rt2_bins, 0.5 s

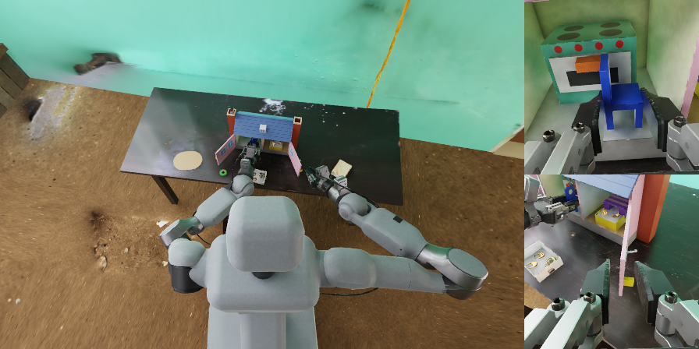R 455 -201 191, 78 38 -50, 44 -90 0, 23. L 689 39 59, 95 -15 -26, -16 -99 -1, 30. Camera -142 7 1274, 47 -1 -88, 0 -100 1

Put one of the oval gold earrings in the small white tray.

0 128 128 128 128 128 128 195 128 129 128 128 129 129 141
